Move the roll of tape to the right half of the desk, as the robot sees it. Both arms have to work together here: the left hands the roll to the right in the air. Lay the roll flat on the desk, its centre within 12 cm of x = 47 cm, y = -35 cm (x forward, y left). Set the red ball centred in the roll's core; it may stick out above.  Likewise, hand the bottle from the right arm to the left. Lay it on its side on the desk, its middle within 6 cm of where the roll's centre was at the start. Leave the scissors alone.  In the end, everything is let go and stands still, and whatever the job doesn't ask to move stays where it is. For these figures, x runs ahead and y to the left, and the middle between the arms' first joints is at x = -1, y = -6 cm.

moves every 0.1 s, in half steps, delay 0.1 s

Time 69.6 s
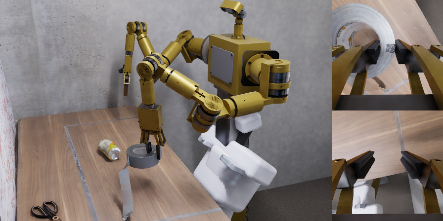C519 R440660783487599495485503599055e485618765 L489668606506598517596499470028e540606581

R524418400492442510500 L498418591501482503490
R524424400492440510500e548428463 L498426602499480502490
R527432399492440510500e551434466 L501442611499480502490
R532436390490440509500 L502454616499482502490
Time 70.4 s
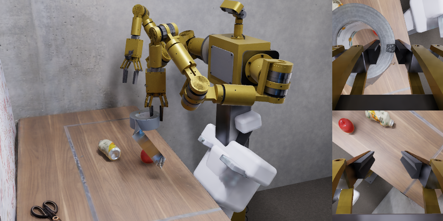C519 R451633740488595471414505550055e496598756 L490645650500599517600500504028e530594602

R532474390492440505500 L505486624499484502490
R532478390492440504500 L505488624499482502490
R533486395492444504500 L505488617499484502490
R532492399492448504500 L506488609500486500490
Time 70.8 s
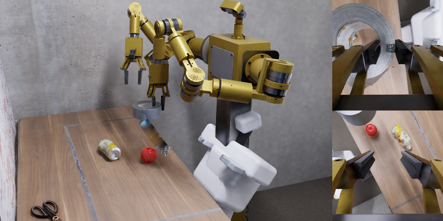C519 R458628716499593462400503508055e496594756 L491643675497598517598500519028e528590619

R528498414495456502500 L505490594500486500490
R525498426496462500500 L506492581499488502490
R518500445496472500500e478484513 L503494561499492502490e511466540
R515500461496480500500e473492515 L503494544500496500490e509466527
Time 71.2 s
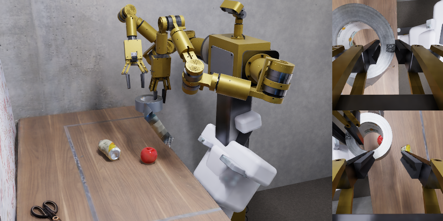C519 R464627698510591459403501477055e496589756 L492641694495598517596500528028e528586632

R503504480500488500500 L499494521
R502500488500492500500 L499496515498498499490
R500498496 L500498506
Re490504505 Le501492496
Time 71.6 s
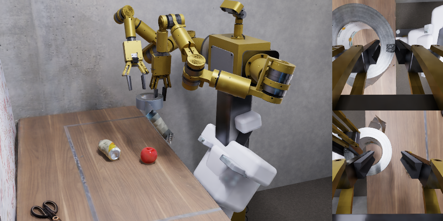C519 R465627694514590459405500469055e493588758 L492641698495599516595499531028e530582636

Re490504505
hold
hold
hold
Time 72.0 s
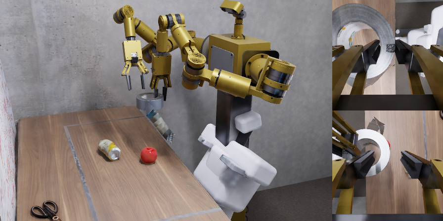C519 R465627693513590459405499469055e492589759 L492641699495599516595499531028e530580637

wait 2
R503512497
R505524493
R509540488
R512548485e495550502
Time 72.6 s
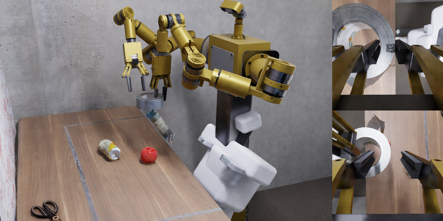C519 R465630693513590459405500469055e492591758 L492641699495599516595499531028e530580637

R511546487e489550507
R501544496
R504530495
R504524495
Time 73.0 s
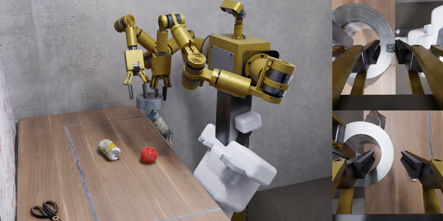C519 R467638691513590459405500468055e491600758 L492641699495599516595499531028e530580637

R503516497e482518513
R503510497e477516515
R492508504
R497504503
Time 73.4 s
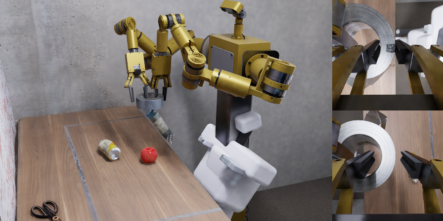C519 R468640689513590459405500468055e490603760 L492641699495599516595499531028e530580637

hold
hold
hold
R500500500502502501460
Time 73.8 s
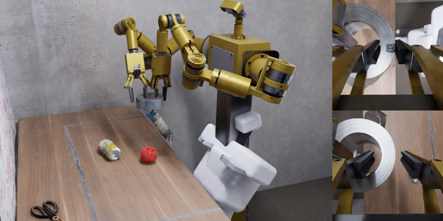C519 R468641690513590459405500468055e489603760 L492641699495599516595499531028e530580637

R500500500502502501460
R501498498500500500460
R500500500500498500471
R500500500500498500471
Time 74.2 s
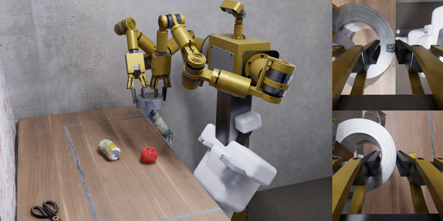C519 R468641689513590459405500470031e490603760 L492641698495599516595500532028e530580637

R500500500500500500471
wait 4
L500500500500500500527
L500500500500500500527
L499500502502498501524
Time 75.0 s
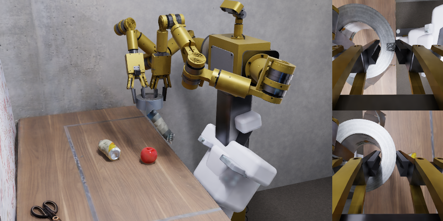C519 R468642689513590459405500469030e490603760 L492641698495599516595500530038e530580637

L500500500500498500507
hold
hold
hold
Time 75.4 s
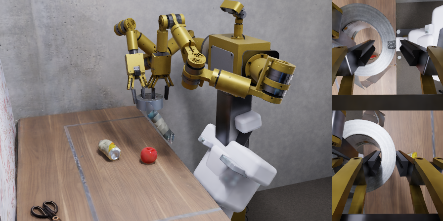C519 R468642690514591460405500469029e490603760 L491640698495599516595500531053e530580636

L501486496
L503470493
L504444482
Re482504513 L507426477
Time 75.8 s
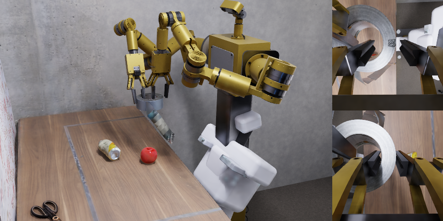C519 R468642690514591460405501469029e489603760 L492636697495599516595500531053e531578635

R493504514500496500490e468510522 L510440446505498504500e506464438
R477510532501492503490 L511464414507498505500e496492390
R470522546500486500490 L505488389509498504500
R465534559500482500490 L507502390509496504500
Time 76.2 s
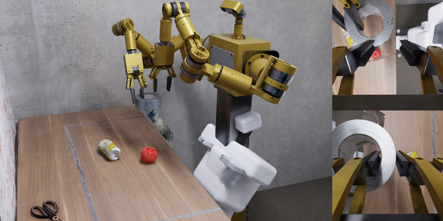C519 R466643693515590460407499464029e484606764 L494626685493598519595501531053e532573622

R457550569500482500490 L508510388509496504500
R457566574501482498490 L508510388509498504500
R458572578501482498490e449554562 L510510388510496502500
R458570578501480498490e450550567 L510510388510496502500
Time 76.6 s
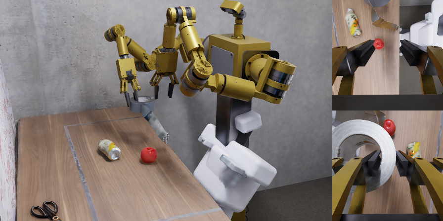C519 R458653707520590462414498450029e476614772 L496627663490596525595501532053e533581599

R454568583503480499490 L510510388509496504500
R455564586503480499490 L512508387509496504500
R458564585503480499490 L510508399510496502500
R458564585503482499490 L507508413508496501500e534538444
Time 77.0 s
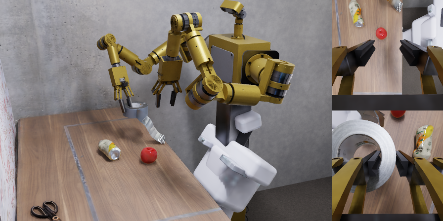C519 R449666723526591466424498436029e467622785 L499629640487594532594501533053e540589580

R459568581501484498490 L507506434e525528462
R461572577501486498490 L507506453504498501500
R468574569503490497490 L502502471
R472572562503494497490 L503502482
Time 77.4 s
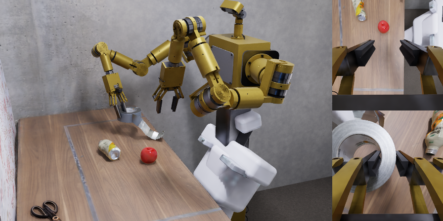C519 R440680739530591470433498426029e462627796 L500630628486593534594501535053e546594572

R480562548 L501502492
R483554539
R489544528
R492534521501500498490
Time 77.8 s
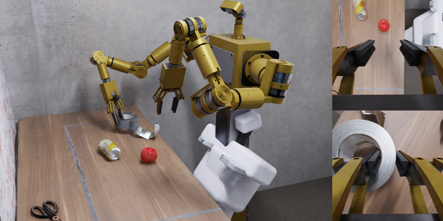C519 R435693748531591472435499424029e461632803 L500630627486593535594501535053e547595571

R497524514
R498518510
R500514506
R500508504
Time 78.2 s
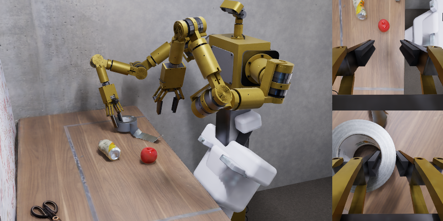C519 R434698751531591473435499424029e461634805 L500630627486593535594501535053e547595571

R501506503
R502504501
hold
hold
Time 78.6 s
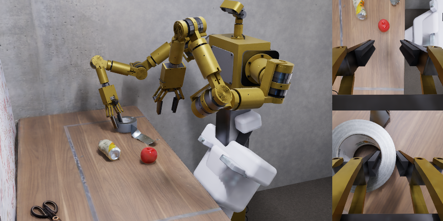C519 R434699752531591473435500424029e461634806 L500630627486593535594501535053e547595571

hold
hold
hold
R500500500500500500524
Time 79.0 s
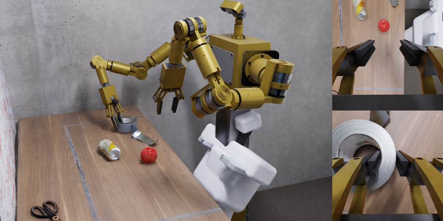C519 R434699751532591472435500424029e461634806 L500630627486593535594501535053e547595571

R500500500500500500524
R500500500500500500522
R500500500500500500506
hold
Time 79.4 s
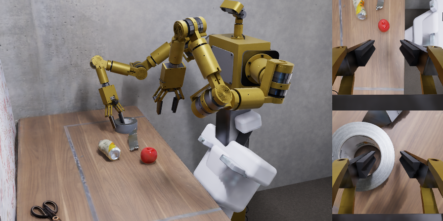C519 R434699751532591472435500424051e461634806 L500630627486593535594501535053e547595571

hold
hold
hold
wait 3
R496486505500500500540
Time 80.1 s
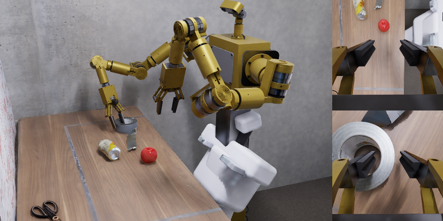C519 R434699751532591472435500424051e460634806 L500630627486593535594501535053e547595571

R490472509500500500540
R480450514499500502529
R476432519500500500510
R484416498498508499500
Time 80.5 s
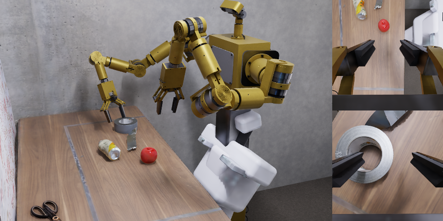C519 R432691753532591472435499424090e459630806 L500630627486593535594501535053e547595571

R495406473497516501500
R526440431497522501500
R552476400497528501500
R569500389496528499500
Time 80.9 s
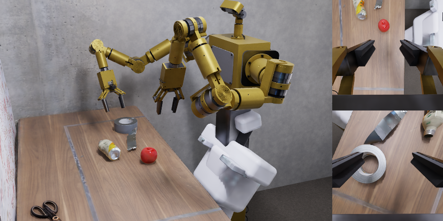C519 R433676745527590467424499435090e459625801 L500630627486593535594501535053e547595571

R570504387496526499500
R572504388498528499500
R574502387497528501500
R574502387496526500500
